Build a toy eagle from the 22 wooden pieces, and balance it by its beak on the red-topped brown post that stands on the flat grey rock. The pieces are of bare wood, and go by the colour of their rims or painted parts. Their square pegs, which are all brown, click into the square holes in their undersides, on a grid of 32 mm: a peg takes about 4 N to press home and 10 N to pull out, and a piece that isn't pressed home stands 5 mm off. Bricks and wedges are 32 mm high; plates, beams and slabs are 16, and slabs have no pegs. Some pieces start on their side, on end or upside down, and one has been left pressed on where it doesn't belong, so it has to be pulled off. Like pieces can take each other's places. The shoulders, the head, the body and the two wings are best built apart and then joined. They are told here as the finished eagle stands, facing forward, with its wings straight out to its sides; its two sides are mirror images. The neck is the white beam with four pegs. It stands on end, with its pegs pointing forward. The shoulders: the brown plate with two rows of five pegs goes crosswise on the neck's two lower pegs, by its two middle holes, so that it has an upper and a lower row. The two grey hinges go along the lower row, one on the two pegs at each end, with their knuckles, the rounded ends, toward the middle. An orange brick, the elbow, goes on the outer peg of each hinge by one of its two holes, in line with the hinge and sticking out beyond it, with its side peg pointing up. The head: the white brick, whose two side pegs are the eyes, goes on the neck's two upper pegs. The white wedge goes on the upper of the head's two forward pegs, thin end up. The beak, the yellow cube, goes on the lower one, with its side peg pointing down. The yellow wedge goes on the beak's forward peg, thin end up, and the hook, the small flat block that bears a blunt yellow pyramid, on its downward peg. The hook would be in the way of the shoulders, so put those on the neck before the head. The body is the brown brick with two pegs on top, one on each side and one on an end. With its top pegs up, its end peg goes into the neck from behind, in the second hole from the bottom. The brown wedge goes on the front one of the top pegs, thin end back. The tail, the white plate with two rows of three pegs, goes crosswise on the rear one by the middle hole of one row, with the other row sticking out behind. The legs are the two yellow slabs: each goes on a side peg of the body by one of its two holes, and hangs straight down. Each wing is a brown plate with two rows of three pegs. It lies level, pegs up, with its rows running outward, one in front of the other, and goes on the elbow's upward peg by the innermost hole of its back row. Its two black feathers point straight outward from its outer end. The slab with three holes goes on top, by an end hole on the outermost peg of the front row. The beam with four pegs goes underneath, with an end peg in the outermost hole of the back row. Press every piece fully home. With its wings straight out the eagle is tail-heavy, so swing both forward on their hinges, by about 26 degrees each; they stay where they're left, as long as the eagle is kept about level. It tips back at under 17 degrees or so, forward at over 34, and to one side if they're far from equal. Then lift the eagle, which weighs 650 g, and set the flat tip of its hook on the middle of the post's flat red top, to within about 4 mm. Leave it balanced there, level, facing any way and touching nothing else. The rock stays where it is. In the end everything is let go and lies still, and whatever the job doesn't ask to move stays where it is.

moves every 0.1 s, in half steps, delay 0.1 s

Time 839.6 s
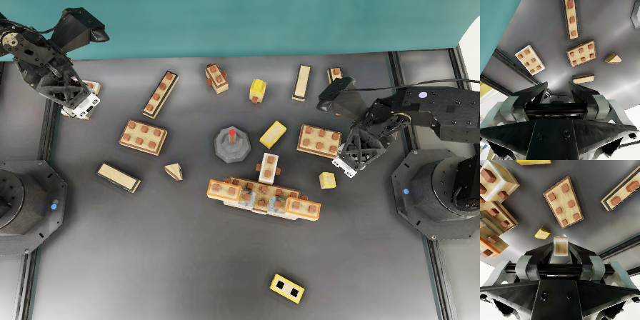C573 R560659303495600496571506570030 L422642322501600502579501439050

R388444509487574508490
R390442507485574508490
R390442507485574508490
R390442505483574506490
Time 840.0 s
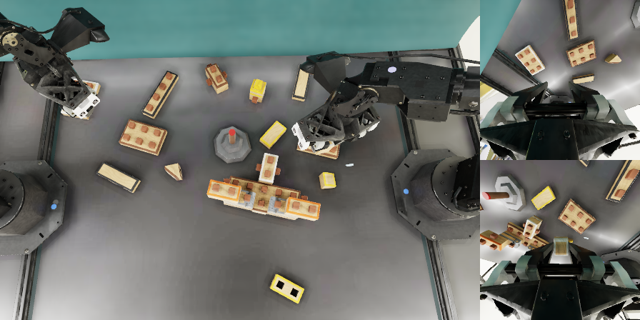C573 R539649305488599492597513521030 L422642322501600502579501439050

R398450504483568506490
R407458501483562506490
R434494493489540505490
R459528488494520503490
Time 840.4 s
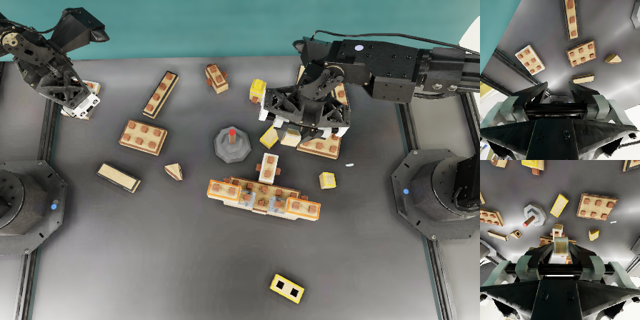C573 R525645306484598488598514483030 L422642322501600502579501439050

R476536483497506504490
R488536482
R498530484
R498526484
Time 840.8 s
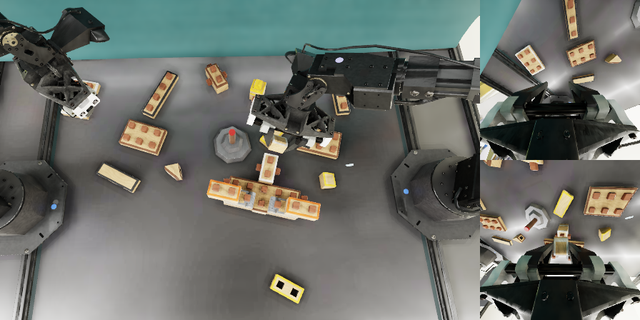C573 R521651304482598488596515478030 L422642322501600502579501439050

R498514488
R500510488
R499502490
R501500494
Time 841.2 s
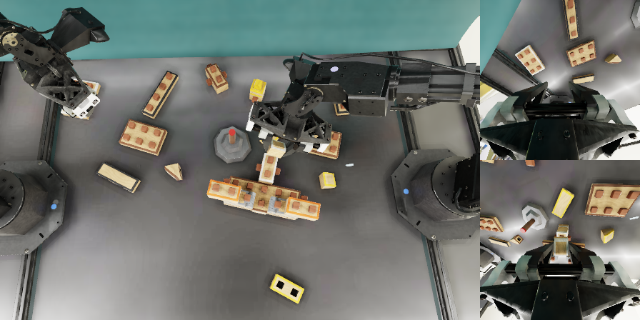C573 R521654303482598488596515478030 L422642322501600502579501439050

R501498494
R503496494
R501496494
R503498494
R501496494
R501496494
R501494494
R501496494
R501496494
R501496494
R503496494
R501496494
R501496494
R501494494
R501496494
R501496494
R501496494
R503496494
R501496492
R501496494
R501496494
R501494496
R503496492
R503496496
R503496496
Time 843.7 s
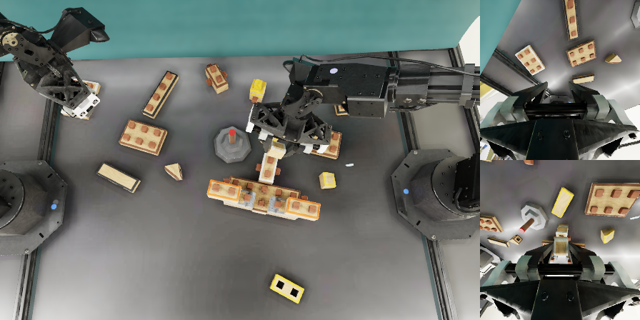C573 R521655303482598488596515478030 L422642322501600502579501439050

R503494496
R501498496
R499506494
R501510492
R497512490
R501512490
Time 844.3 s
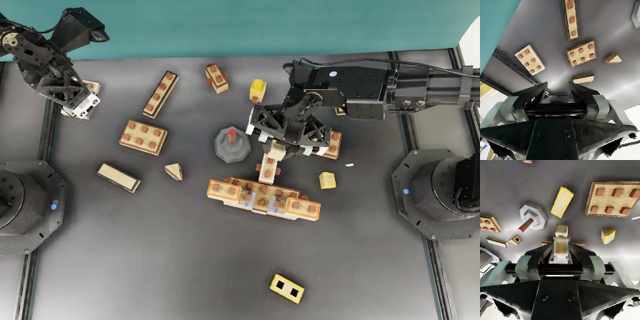C573 R521656302482598488596515478030 L422642322501600502579501439050

R501510490
R501508492
R501510494
R501508494
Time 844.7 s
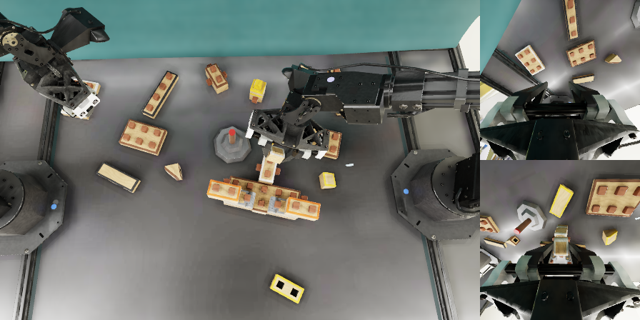C573 R521658301482598488596515478030 L422642322501600502579501439050

R501506496
R501504496
R501504496
R500504498
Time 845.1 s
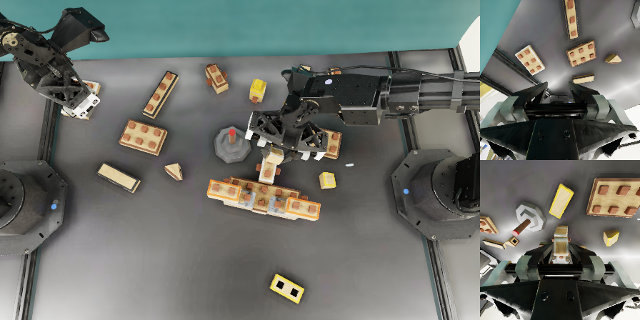C573 R521659301482598488596515477030 L422642322501600502579501439050

hold
R501504496
R505504497
R503502496
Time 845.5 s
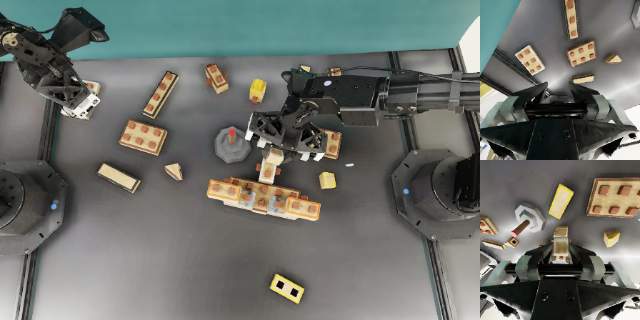C573 R521660301482598488596515477030 L422642322501600502579501439050

R500500500
R500500500
R502498500
R504498501
R506496501
R504494501
R506492501
R504492501
R499490494
R492490487
R494492483
R493492479
R492492483
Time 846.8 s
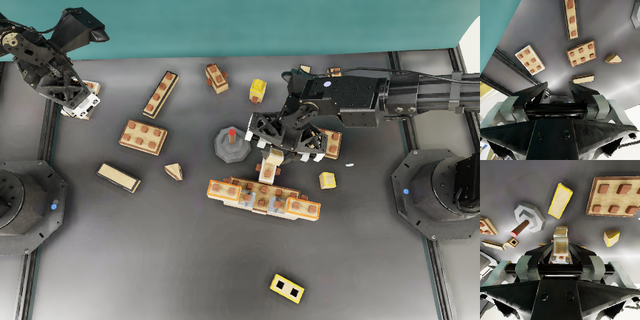C573 R521660301482598488596515476030 L422642322501600502579501439050

R490490483
R487490488
R487492494
R486492498
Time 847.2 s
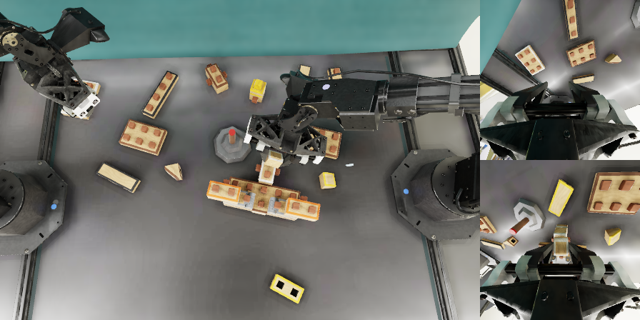C573 R520660299483598488596514477030 L422642322501600502579501439050

R486492498
R492496497
R492494497
R493496493503498496490
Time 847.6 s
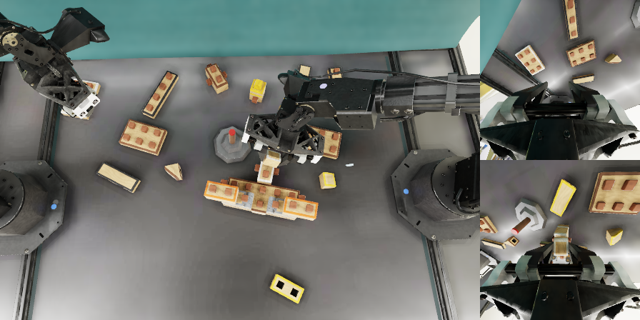C573 R519660300482598488596514477030 L422642322501600502579501439050

R495496495507496491490
R495496493510496487490
R495496493510496485490
R495496493510496485490
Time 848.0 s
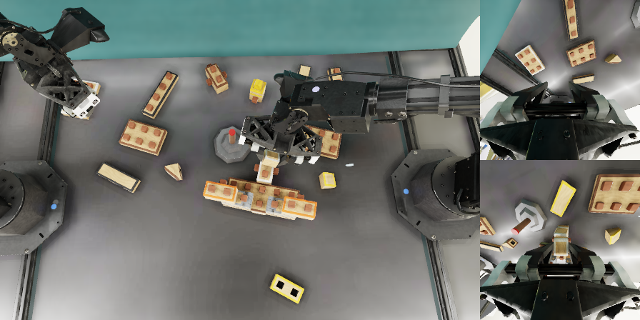C573 R519660300488599491597510478030 L422642322501600502579501439050

R497496494510498485490
R497496494510498487490
R497496495510498487490
R497496495508498489490
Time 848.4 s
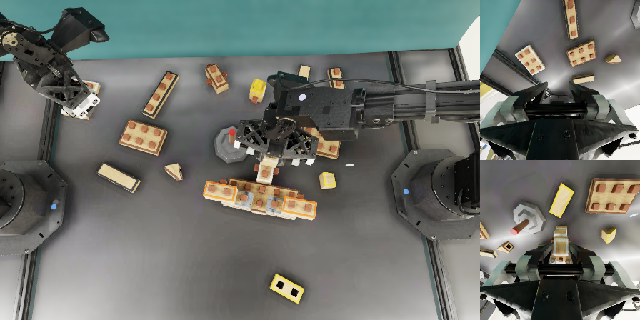C573 R519660300498600498598501479030 L422642322501600502579501439050

R497496495505498491490
R498494498
R500496500
R498496500
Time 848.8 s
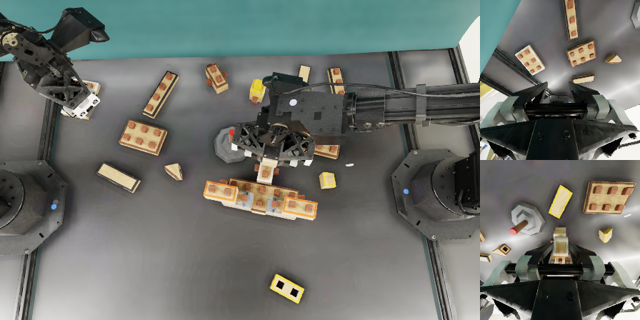C573 R519660300502600500598498479030 L422642322501600502579501439050

R498494502
R500496500
R498494502
R500500500
R500500500500500500490
hold
R502504500
R502502500
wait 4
R502504500
R502508498
R504512501
R506518499499500496490
R508520499
R512524498499500494490
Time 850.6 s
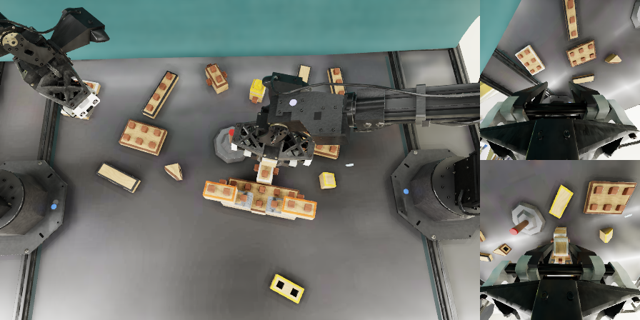C573 R518660300502600500598498479030 L422642322501600502579501439050

R512524500501500496490
R500500500500500500490
R500500500
R504502501
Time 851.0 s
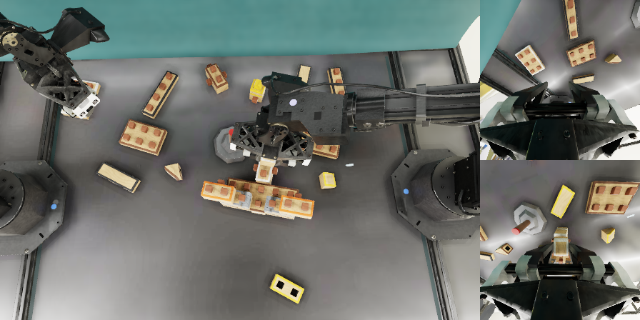C573 R518660300500600501598500479030 L422642322501600502579501439050

R504506501
R504506501
R505486511493500493490
R505466521485502488490
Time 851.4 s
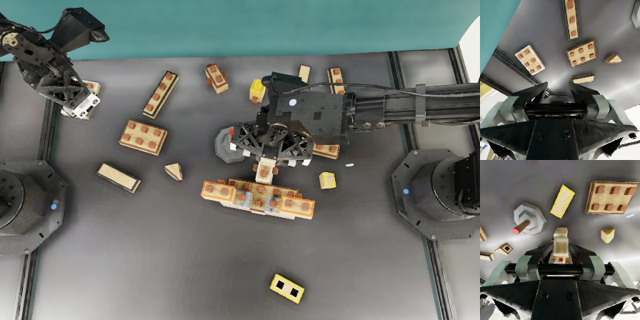C573 R518660300502600500598499480030 L422642322501600502579501439050

R508446529476500483490
R505430539472500482490
R502448533481502489490
R498468518490502497490
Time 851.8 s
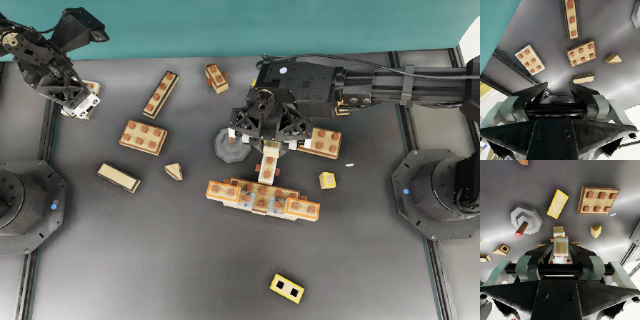C573 R520652305514598485597483481030 L422642322501600502579501439050

R496482501494500501490
R497486495492498501490
R495498495494498501490
R495512495
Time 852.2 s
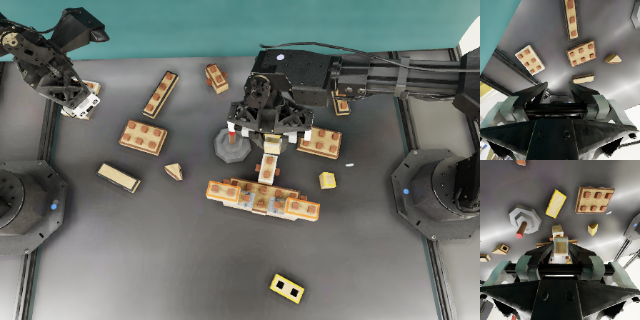C573 R519652304515597482597481483030 L422642322501600502579501439050

R495514495
R497514494
R501510494
R501508494
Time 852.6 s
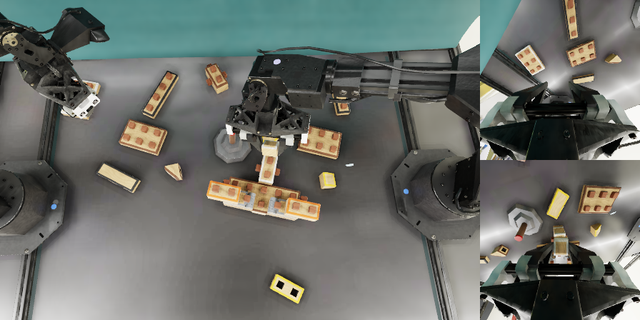C573 R519655304515597481597482482030 L422642322501600502579501439050

R501500494
R503496496
R503494496
R503494494
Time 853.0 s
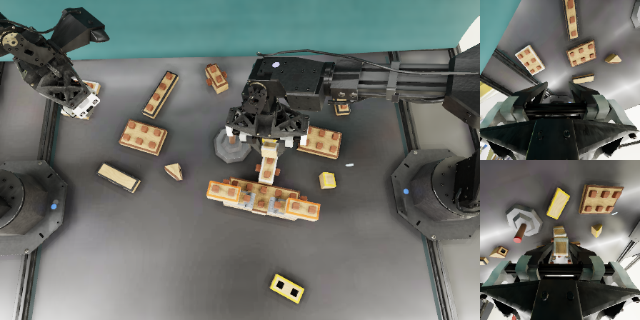C573 R519657303515597481597482482030 L422642322501600502579501439050

R501494494
R501494496
R503494496
R503494496
R503494496
R502492498
R503494496
R503494496
R502492498
R502492498
R501490496
R503492496
R502494498
R501492496
R502492498
R503492496
R503492496
R500492498
R501494496
R500494498
R500492498
R501496496
R497498490
R498500486500498502490
R498504488
R499506490
R501508496
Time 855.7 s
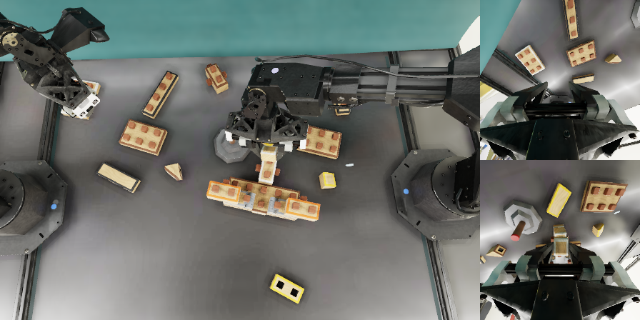C573 R518658301514597481597483484030 L422642322501600502579501439050

R501506496
R503504496
R500504498
hold
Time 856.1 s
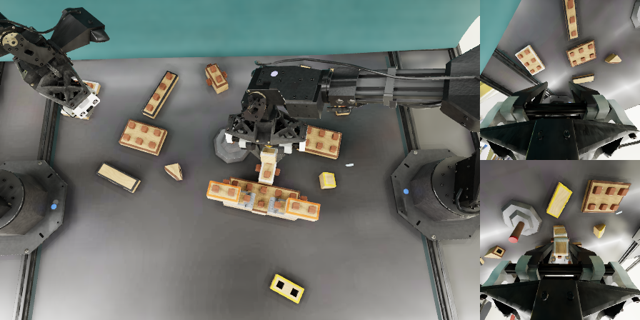C573 R518659301514597481597483484030 L422642322501600502579501439050

R502502498
R502500498
R502502500
R502504500
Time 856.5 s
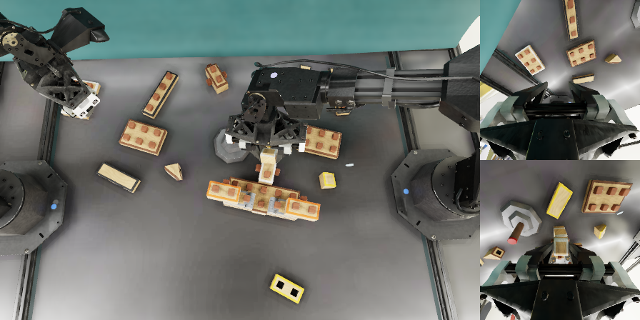C573 R518660301514597481597483483030 L422642322501600502579501439050

R502504498
R500500500
R500500500
R500498500
R500496498
R500496500
R500494500
R502492500
R500492500
R499488504
R498488502
R497490504
R495492503
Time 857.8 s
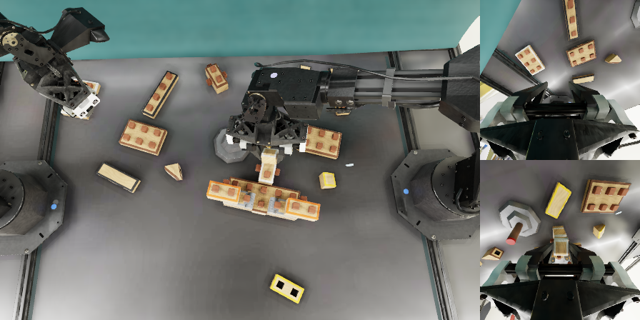C573 R519660301515597481597482484030 L422642322501600502579501439050

R495492503
R490490497499498504490
R485494490499498506490
R486498486
R486502484
R492500485
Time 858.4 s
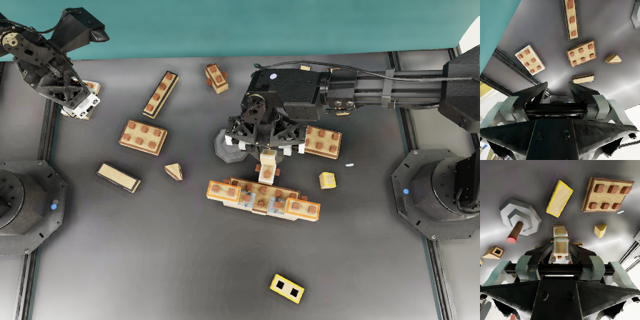C573 R518660300514597480597482484030 L422642322501600502579501439050

R494496485
R498496486
R499492490
R504492488
R504490488
R504492488
R504490486502498502490
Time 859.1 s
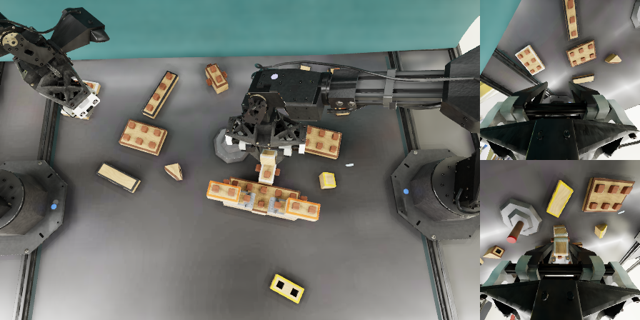C573 R518660300513597481597483484030 L422642322501600502579501439050

R502490488507498505490
R500492486511498508490
R502492488513500510490
R501492490515500510490
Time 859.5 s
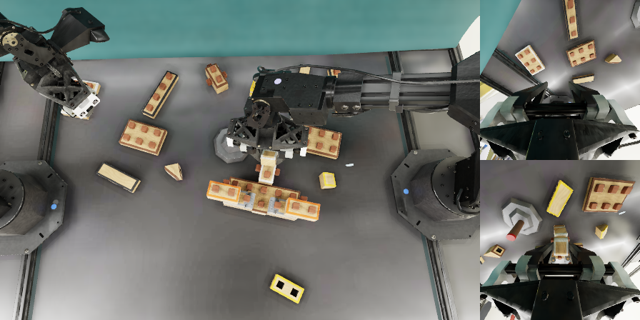C573 R518660300511598485598487483030 L422642322501600502579501439050

R504492488515500510490
R503494490517500510490
R501494490515498512490
R501494492513498510490
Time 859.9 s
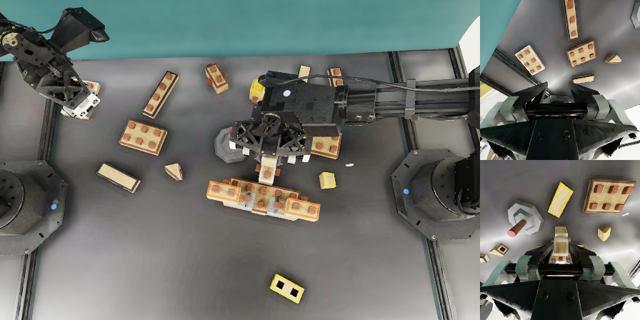C573 R518660299505600494598494481030 L422642322501600502579501439050

R503494494511500510490
R501496496509500507490
R500494498505500505490
R500492500
